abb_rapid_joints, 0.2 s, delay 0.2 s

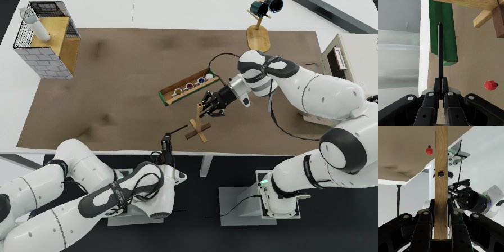R joints 19 -14 8 -148 72 104 48, 247 -26 190, -44 80 -41, -88 -48 1, 19. L joints -47 -54 -70 -170 31 130 -35, 159 114 147, 95 -1 -30, -30 -10 -95, 7. Camera -203 21 1079, 40 0 -92, 1 -100 0
T_ROB_R: MoveAbsJ [19.2,-14.5,7.6,-147.7,72.3,103.7,48.3], vmax, fine, tool0;
T_ROB_R: g_MoveTo 18.5;
T_ROB_L: MoveAbsJ [-47.3,-54.2,-69.7,-169.9,31.2,129.9,-34.9], vmax, fine, tool0;
T_ROB_L: g_MoveTo 6.9;

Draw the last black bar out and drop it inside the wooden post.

T_ROB_R: MoveAbsJ [19.3,-14.5,7.9,-147.8,71.8,104.1,48.3], vmax, fine, tool0;
T_ROB_R: g_MoveTo 0.4;
T_ROB_L: MoveAbsJ [-48.1,-51.0,-63.1,-161.4,33.6,122.6,-16.0], vmax, fine, tool0;
T_ROB_L: g_MoveTo 0.3;
